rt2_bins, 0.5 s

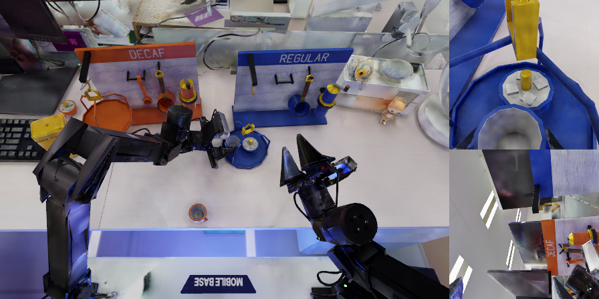R 270 -154 244, 93 33 17, 11 19 -98, 62. L 398 -37 38, 22 -89 -40, -97 -24 0, 47. Camera 0 -5 716, 48 -2 -88, 1 -100 2

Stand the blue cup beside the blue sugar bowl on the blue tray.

0 147 141 104 29 115 145 74 128 128 124 127 128 128 166
